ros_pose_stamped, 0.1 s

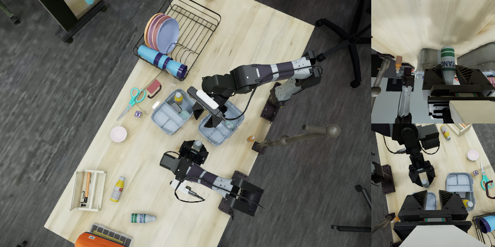R 275 57 261, 18 67 -72, 97 -26 0, 36. L 249 133 82, 0 -64 -77, 100 0 0, 39. Camera 239 257 1244, 9 -16 -98, -90 -45 -1
right_pose: {position: {x: 0.2748, y: 0.0571, z: 0.2609}, orientation: {x: -0.735, y: -0.563, z: -0.298, w: 0.230}}
right_gripper: {position: 0.0358}
left_pose: {position: {x: 0.2492, y: 0.1331, z: 0.0822}, orientation: {x: 0.665, y: 0.665, z: -0.241, w: 0.238}}
left_gripper: {position: 0.0387}

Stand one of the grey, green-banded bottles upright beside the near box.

right_pose: {position: {x: 0.2745, y: 0.0573, z: 0.2611}, orientation: {x: -0.735, y: -0.564, z: -0.298, w: 0.231}}
right_gripper: {position: 0.0349}
left_pose: {position: {x: 0.2501, y: 0.1335, z: 0.0815}, orientation: {x: 0.666, y: 0.665, z: -0.238, w: 0.238}}
left_gripper: {position: 0.0000}
